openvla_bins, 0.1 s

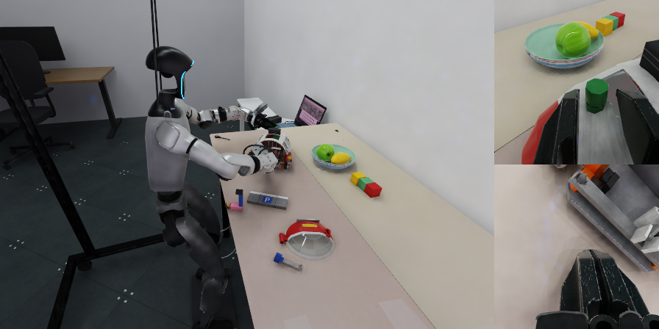R 77 20 1037, 1 22 97, 87 -49 11, 0. L 123 -171 1138, 85 44 -28, -48 46 -74, 27. Camera 587, 0 -85 -53

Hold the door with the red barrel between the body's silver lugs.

128 128 128 128 128 128 0 126 127 129 128 128 128 85
